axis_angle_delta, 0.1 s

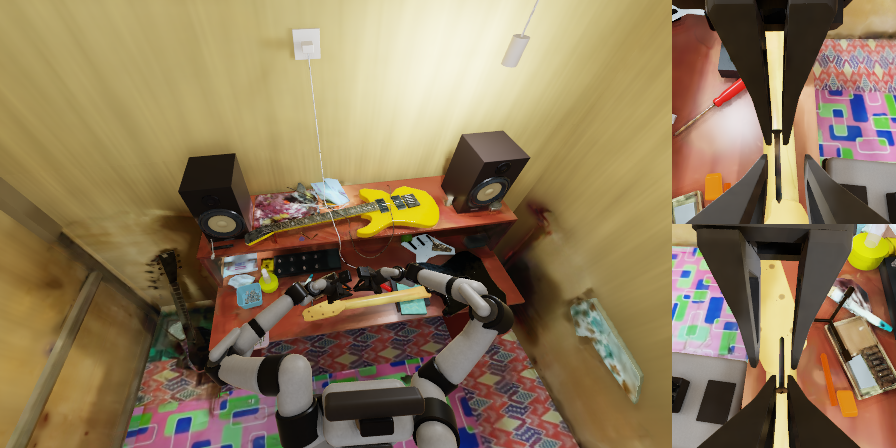R 424 -36 236, -10 79 -61, 99 14 1, 7. L 415 -6 233, 7 -80 -60, -99 -10 1, 23. Camera -57 76 1228, 64 -4 -77, -6 -100 0

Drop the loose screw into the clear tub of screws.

right rotation: -0.73 0.33 -0.60 0.1; gripper: 0.0
left position: 0.3 0.3 -0.3; rotation: 0.79 -0.14 0.60 0.8; gripper: 2.4
